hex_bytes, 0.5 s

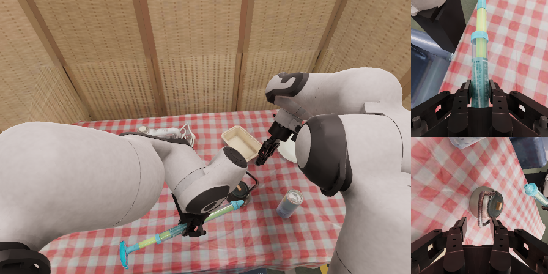R 213 709 483, -46 76 -46, -54 -65 -54, 36. L -63 718 241, -41 89 -18, -40 0 92, 25. Camera 834, 0 76 65, 100 0 0

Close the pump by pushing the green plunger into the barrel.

80280E7FC7F67FE8029337517658B27247F79B4FF5
